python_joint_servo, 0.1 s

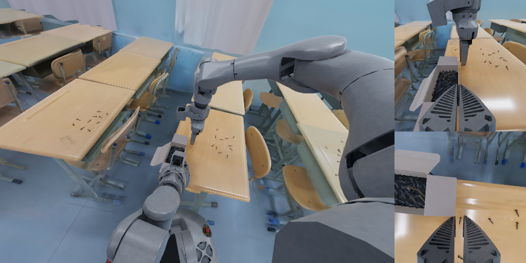R joints 46 -36 -120 -91 57 -58 33, 515 -190 19, 0 0 -100, 95 -32 0, 20. L joints 82 1 44 -138 16 58 10, 380 -103 55, 73 -34 -60, -43 -90 0, 2. Base. Head -18 48. Camera 54 8 613, 63 -29 -72, -25 -95 16
right.servo_j([0.804, -0.629, -2.087, -1.591, 0.998, -1.019, 0.582])
right.gripper.move(0.020)
left.servo_j([1.427, 0.018, 0.770, -2.415, 0.284, 1.020, 0.175])
left.gripper.move(0.002)
base.move(0.000, 0.000, 0.000)
head.move(-0.310, 0.831)

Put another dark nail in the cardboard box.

right.servo_j([0.798, -0.627, -2.087, -1.587, 0.998, -1.015, 0.580])
right.gripper.move(0.022)
left.gripper.move(0.000)
